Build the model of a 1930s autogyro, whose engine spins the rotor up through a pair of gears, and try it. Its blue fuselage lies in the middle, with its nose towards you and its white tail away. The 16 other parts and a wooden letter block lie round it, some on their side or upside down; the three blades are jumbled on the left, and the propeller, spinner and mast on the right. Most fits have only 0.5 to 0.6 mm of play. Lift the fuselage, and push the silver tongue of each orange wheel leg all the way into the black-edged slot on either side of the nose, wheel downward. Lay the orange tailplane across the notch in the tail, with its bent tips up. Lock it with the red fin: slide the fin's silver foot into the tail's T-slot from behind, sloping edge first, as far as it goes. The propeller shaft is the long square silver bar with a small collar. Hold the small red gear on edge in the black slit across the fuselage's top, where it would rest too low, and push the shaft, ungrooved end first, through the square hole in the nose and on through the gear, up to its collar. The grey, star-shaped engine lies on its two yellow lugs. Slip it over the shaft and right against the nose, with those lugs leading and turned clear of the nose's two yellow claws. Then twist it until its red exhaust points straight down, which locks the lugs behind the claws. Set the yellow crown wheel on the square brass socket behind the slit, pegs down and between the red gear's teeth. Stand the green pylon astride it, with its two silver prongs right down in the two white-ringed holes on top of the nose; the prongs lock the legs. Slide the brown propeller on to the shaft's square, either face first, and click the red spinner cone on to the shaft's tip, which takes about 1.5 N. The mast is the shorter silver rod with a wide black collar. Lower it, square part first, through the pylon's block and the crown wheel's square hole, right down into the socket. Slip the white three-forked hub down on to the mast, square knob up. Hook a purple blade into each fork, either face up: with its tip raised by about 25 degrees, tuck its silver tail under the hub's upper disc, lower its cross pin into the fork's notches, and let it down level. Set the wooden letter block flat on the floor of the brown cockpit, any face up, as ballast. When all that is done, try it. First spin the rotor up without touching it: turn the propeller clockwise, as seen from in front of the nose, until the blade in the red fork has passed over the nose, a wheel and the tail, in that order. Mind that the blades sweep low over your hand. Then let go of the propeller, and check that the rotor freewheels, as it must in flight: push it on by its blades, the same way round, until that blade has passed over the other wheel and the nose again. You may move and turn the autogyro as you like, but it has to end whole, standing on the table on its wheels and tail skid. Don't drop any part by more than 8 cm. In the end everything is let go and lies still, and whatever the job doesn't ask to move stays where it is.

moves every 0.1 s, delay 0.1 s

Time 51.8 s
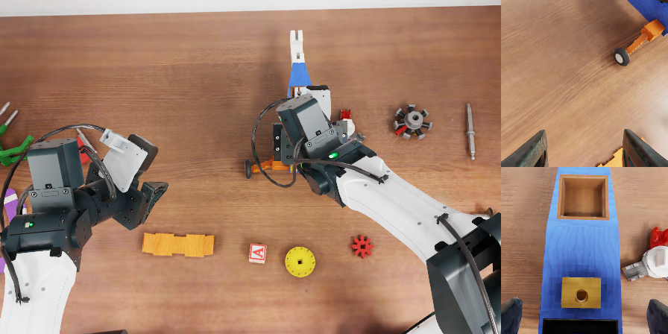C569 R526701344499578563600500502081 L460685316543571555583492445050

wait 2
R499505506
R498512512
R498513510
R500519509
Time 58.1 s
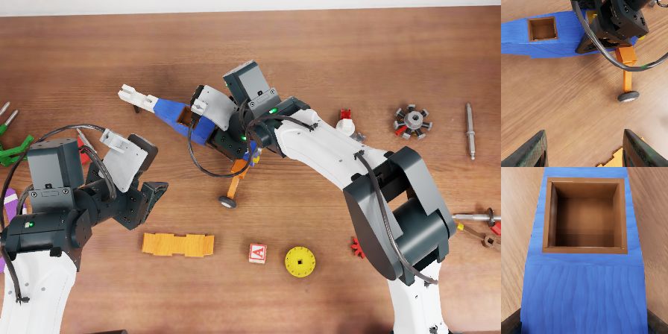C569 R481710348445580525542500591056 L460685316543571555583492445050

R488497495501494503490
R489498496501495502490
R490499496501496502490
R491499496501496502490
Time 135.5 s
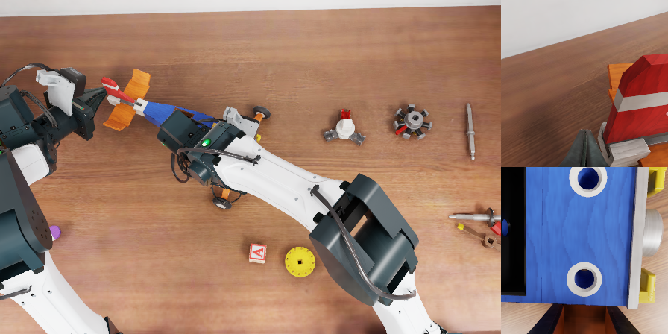C569 R491712330510594531593502464026 L428705370553533578584492446000

R502501499 L499504499
R502501499 L499503500
R502501499 L499503500
R502501499 L499503500
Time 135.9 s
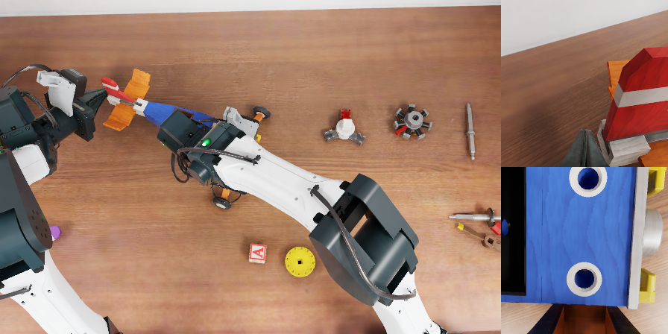C569 R491712330510594531593502464026 L428706370553534578584492446000

R502501499 L499502500
R502501499
R502501499
R502501499
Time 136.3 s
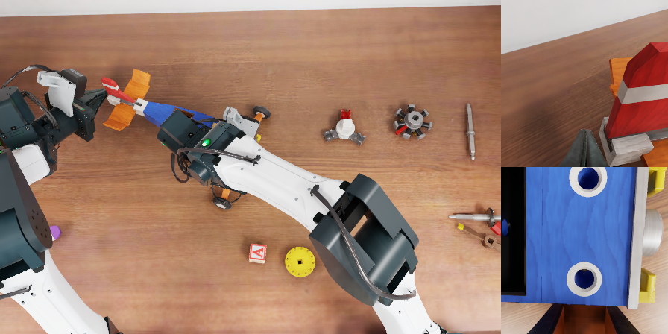C569 R491712330510594531593502464026 L428706370552534578585492447000

R502501499
R502501499 L503500500
R502501499 L506499500
R502501499 L509499500501501500500
R502501499 L511498500
R502501499 L510499499
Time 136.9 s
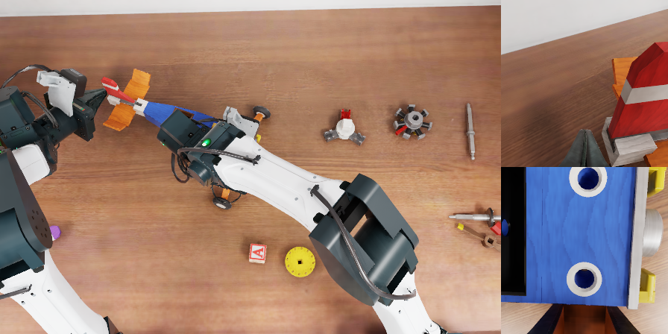C569 R491712330510594531593502464026 L428706370551534579585493448000

R502501499 L510500498
R502501499 L508501497
R502501499 L508500497
R502501499 L510501496
R502501499 L512501495
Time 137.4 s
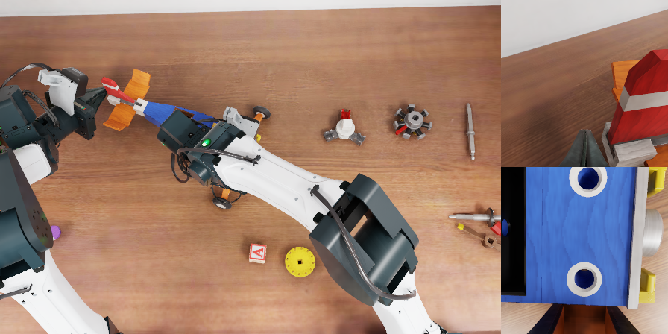C569 R491712330510594531593502464026 L428706370551534579585494447000

R502501499 L511499496
R502501499 L507497498
R502501499 L505495499
R502501499 L504494499
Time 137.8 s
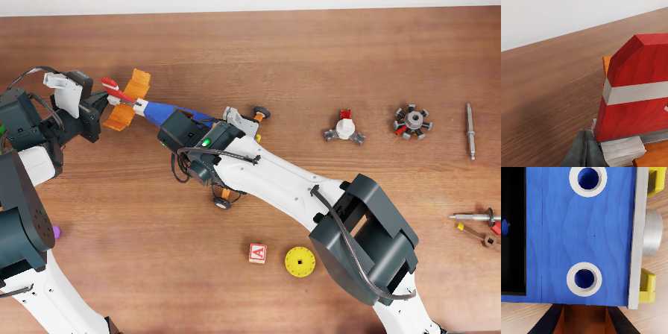C569 R491712330510594531593502464026 L430707369552535578585492447000

R502501499 L507494498
R502501499 L509495497
R502501499 L508494497
R502501499 L508493498
R502501499 L508491498
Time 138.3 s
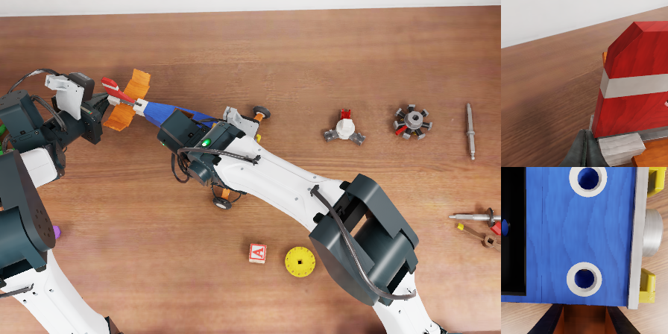C569 R492712330510594531593502465026 L431708369551535579585492448000

R501501499 L507490499
R501501499 L503490500
L500490502
L497490503
L497490503
L495489504503502500500
L492488506503502500500
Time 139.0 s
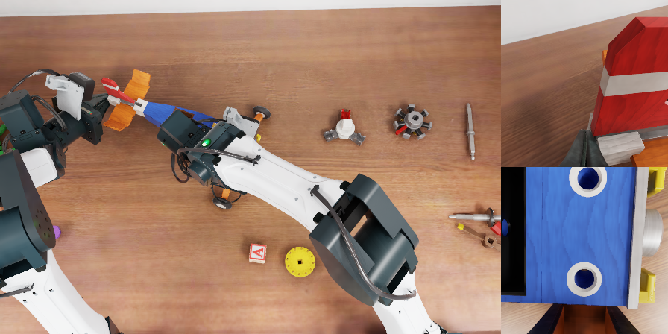C569 R492712330510594531593502465026 L431709369551536578585491449000

L491488507503502500500
L490489507504502501500
L490491506504502501500
L491493505503501501500
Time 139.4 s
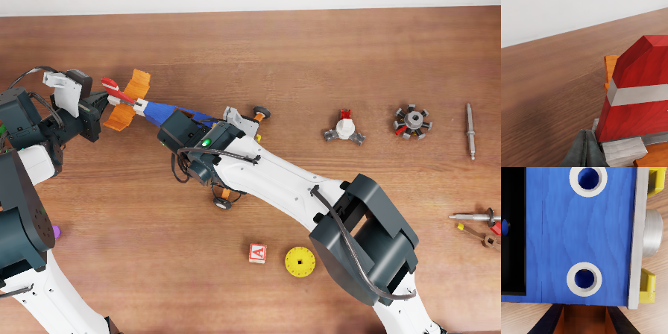C569 R492712330510594531593502465026 L430707370552535578585491448000

L493495504
L494496504
L494496504
L494496504
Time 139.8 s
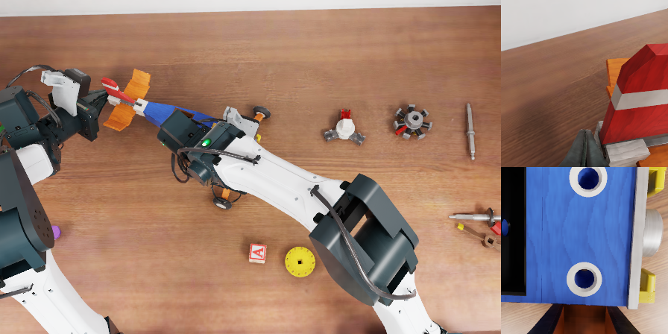C569 R492712330510594531593502465026 L430707370552535578585491448000

L495498503
L497501501
L499503500
L500503500
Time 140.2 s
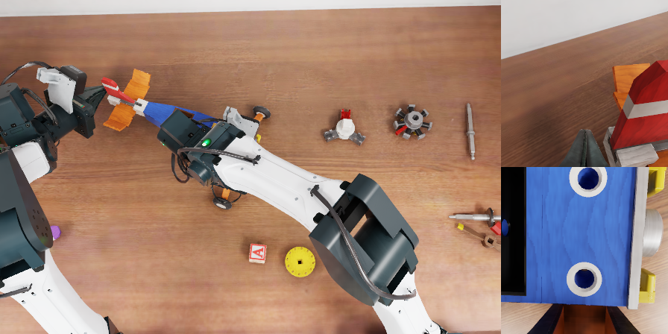C569 R492712330510594531593502465026 L428705371552534578584492447000

hold
hold
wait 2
R500500500500500500526
R500500500500500500526
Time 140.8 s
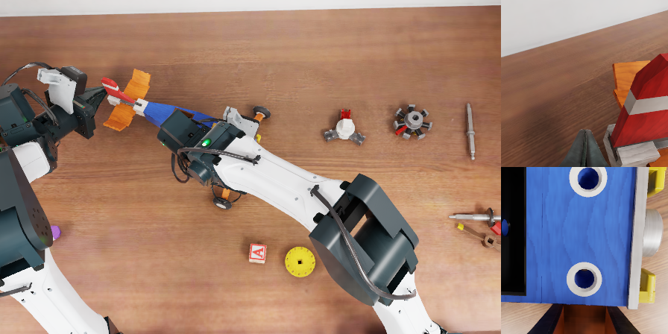C569 R492712330510594531593502465027 L428706371552534578584492447000

R500500500500500500521
R497494502
R496491502
R496491502
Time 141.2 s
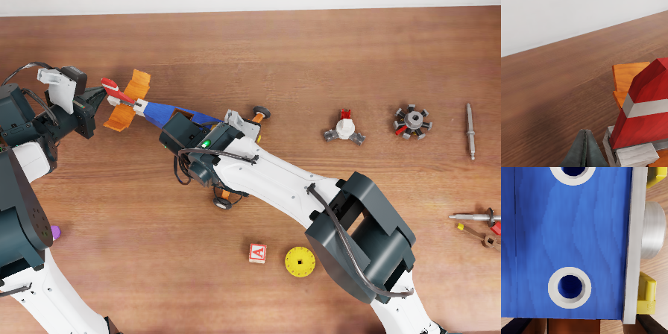C569 R493715329512595529593500464050 L428706371552534578584492447000

R497491502 L494499502
R497491502 L487499504
R496485500 L480490498
R495479498 L478482491
R493468496502500502500 L484471485502502502514
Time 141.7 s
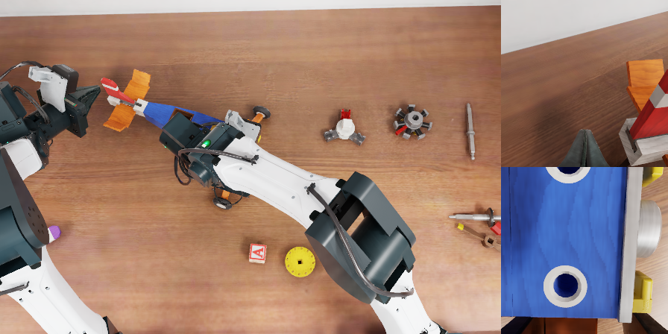C569 R494715328513595528593498464050 L422707370552536577585488449000

R491458495503500504500 L491458483504504505506
R498447494505498505500 L506442483506508509500
R507440493507497505500 L517434484508510513500
R523438493507495504500 L528433480508513516509
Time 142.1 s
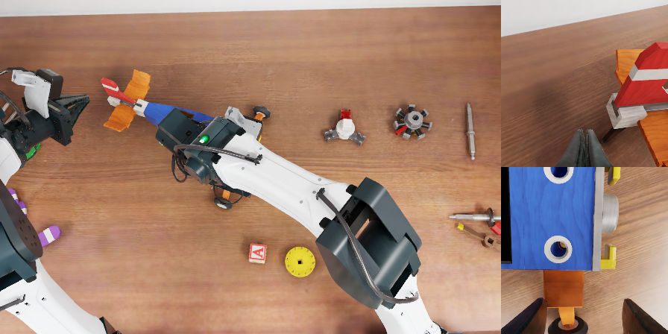C569 R495703326512595529593499464050 L422698362555542572583484447003

R536441492507494502500 L535436475507515518509
R548451489506492498500 L542442472506517521511
R555457491506492497500 L543446471506518523507
R553468492506491496500 L537455473506516522511
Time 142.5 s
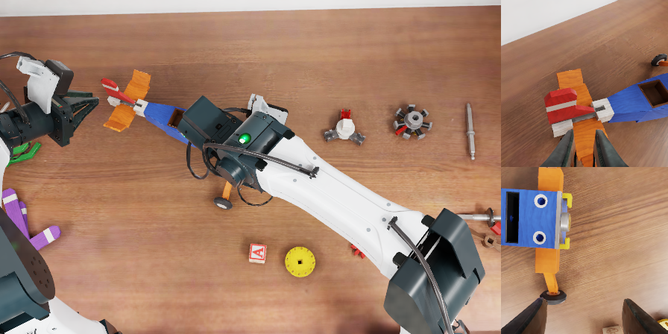C569 R505687322507594534595504468050 L433684353560550562576489436016

R548476493506491496500 L532464476506515520508
R544483493505491495500 L529471477505513519500
R529490497504493496500 L519480485505509514500
R529494497505492497500 L519482484505509514507
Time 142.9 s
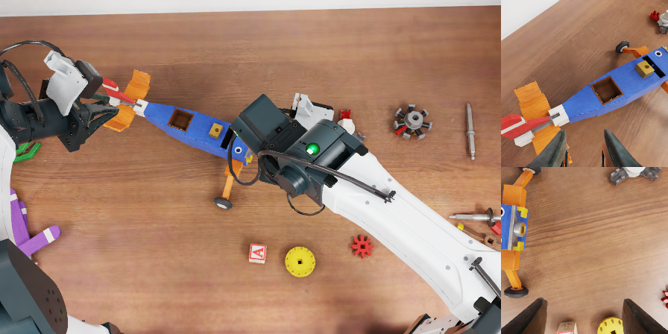C569 R522678319507592538597503474050 L445674344561560552565501424025

R534498496505492497500 L522483479502509513507
R543498493505492497500 L530481474501511514500
R529496496504493498500 L521481483504508512500
R527503495503492498500 L519485483504508512508
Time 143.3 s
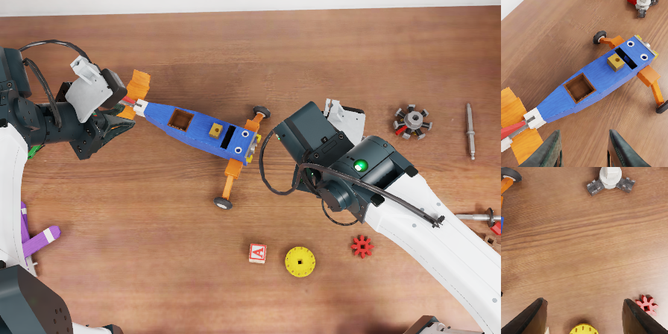C569 R532678317507590543598503478050 L452672338560567544557503418031

R529512494503491498500 L521490479501509512508
R537517490502491497500 L528491474500511513500
R524509493502492498500 L519489482503508511500
R509504497501493498500 L519491480503508512508
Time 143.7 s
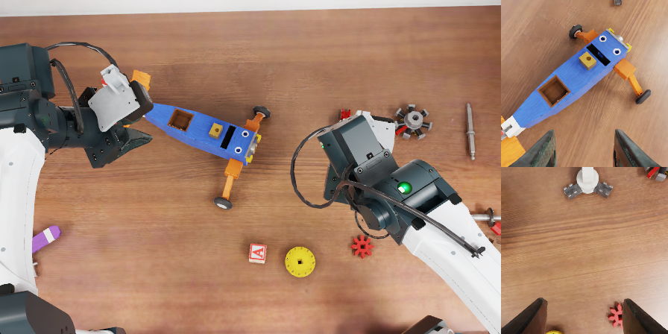C569 R543680315506589546598503482050 L459671331557574536548505413039

R499503500500494499500 L523496476501509513508
R499503500500496500500 L527498473500510513500
R499503500 L527503472500510513506
R499503500 L526509470498510513506
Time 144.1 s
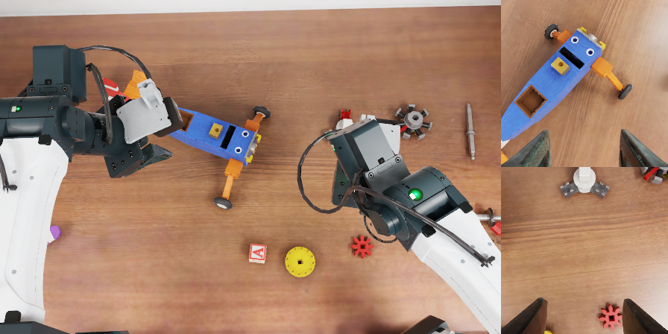C569 R544681315505588547599502486050 L469671324552581529535510407049

L525514468497509513500
L523520467495508514500
L522523467495507514500
L522525466495507514500
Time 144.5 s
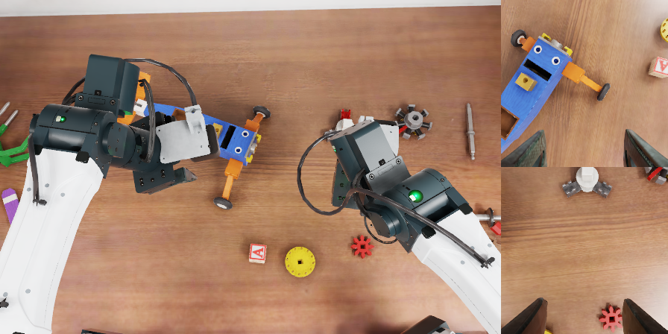C569 R544681315504588547599502488050 L480675315545587518520510403052

L521527467495506513500
L520528470496505513500
L519528472497505512500
L510520481499502509500
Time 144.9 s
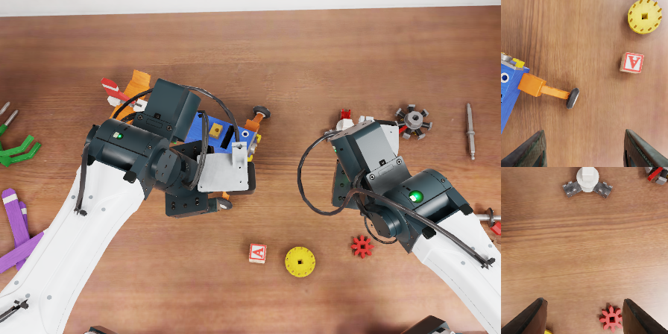C569 R544682315504588547599502488050 L488682307537592510509507401052

L510524482498502509500
L513529481498503510500
L518536475496505512500
L509529481496502510500
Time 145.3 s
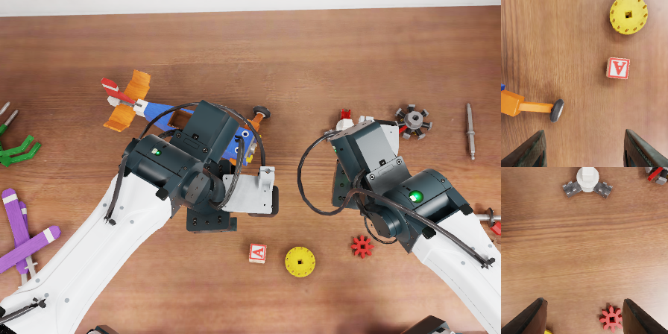C569 R544682315504588547599502488050 L495689300530595505499505400052

L506529484497501509500
L507529486499502508500
L509532482498503508500
L505529483497502508500
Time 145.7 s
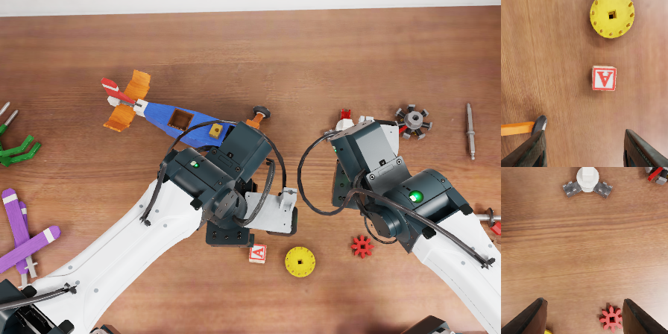C569 R544682315504588547599502488050 L499696297524597502494503400052

L502525488498500506500
L500523492500499505500
L498521493500499504500
L496519492499499504500
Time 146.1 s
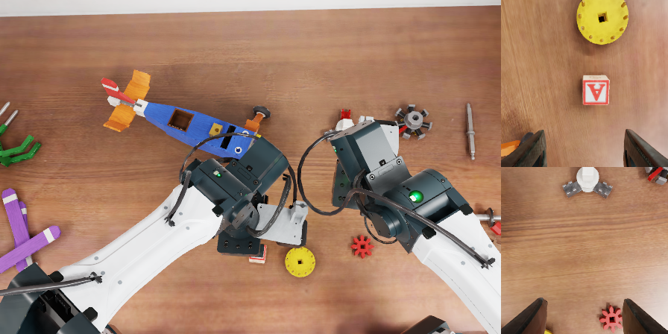C569 R544682315504588547599502488050 L502702294521598500492502400052

L496517493499499504500
L497517493499499504500
L497516493500499504500
L497516492500499504500
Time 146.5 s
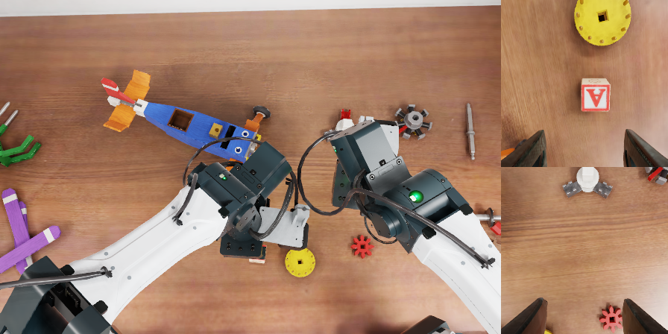C569 R544682315504588547599502488050 L502705294520598500492501400052

L496513492500499503500
L495511493499499503500
L494509494499499503500
L495508494500499503500
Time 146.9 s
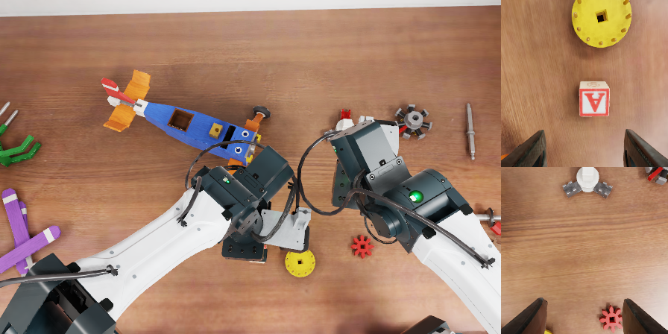C569 R544682315504588547599502488050 L503707294520598500492501400052

L495508494
L495507494
L496505496
L498502498
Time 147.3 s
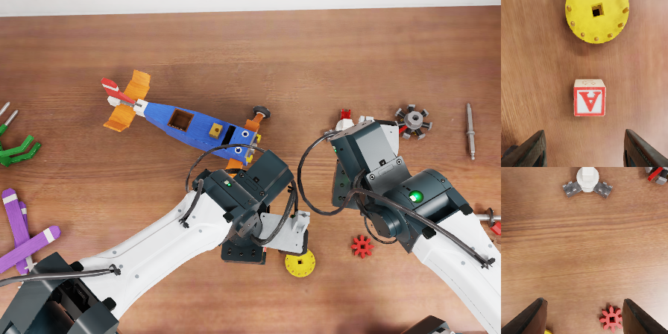C569 R544682315504588547599502488050 L502709292518598499492500400052

hold
hold
L500498500
L500498501
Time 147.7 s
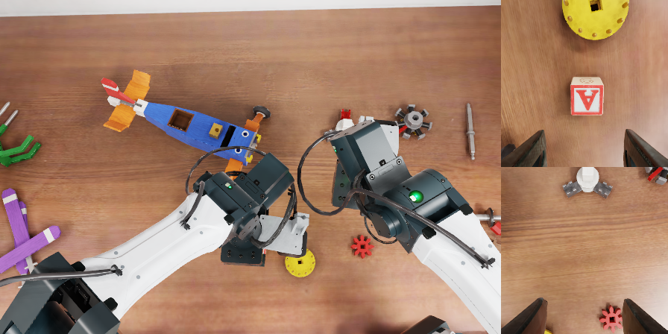C569 R544682315504588547599502488050 L501710292517599499493500400052

L500498500
L500498500
L500498500
L501498501
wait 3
L502508500
L504517499500501499500
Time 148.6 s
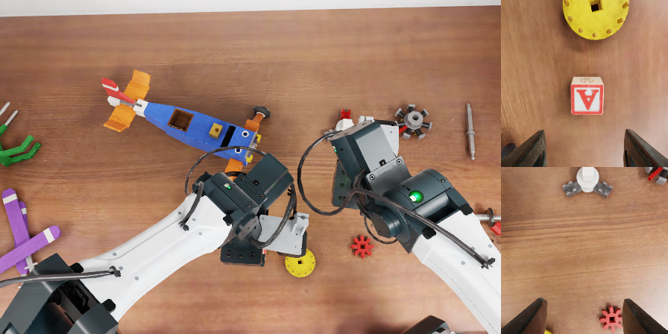C569 R544682315504588547599502488050 L502710292517598500493501400052

L502517497
L500520494497502502500
L501521495496502502500
L501524494496502502500
